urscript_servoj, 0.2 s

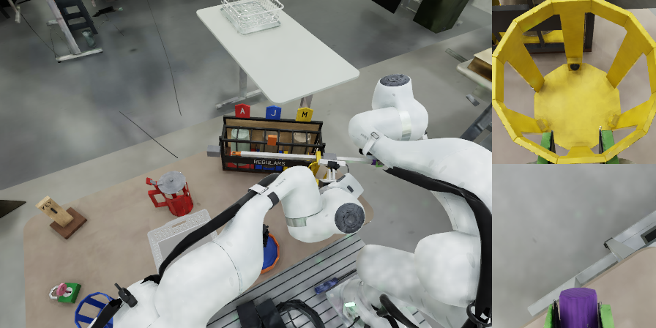R joints -43 -29 16 -142 -8 113 97, 329 -629 181, -14 -22 -97, -85 52 0, 24. L joints -57 43 -22 -70 58 134 -70, 342 -391 145, 57 -35 -74, -52 -85 0, 31. Camera 21 49 943, 53 -27 -80, -45 -89 0
servoj([-0.7467, -0.4994, 0.2761, -2.4801, -0.1338, 1.9799, 1.6911]) # right
rq_move(180) # right
servoj([-0.9998, 0.7576, -0.3789, -1.2141, 1.0184, 2.3350, -1.2286]) # left
rq_move(159) # left

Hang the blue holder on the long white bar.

rq_move(254) # right
servoj([-0.9952, 0.7100, -0.3881, -1.2593, 1.0107, 2.3242, -1.2340]) # left
rq_move(160) # left
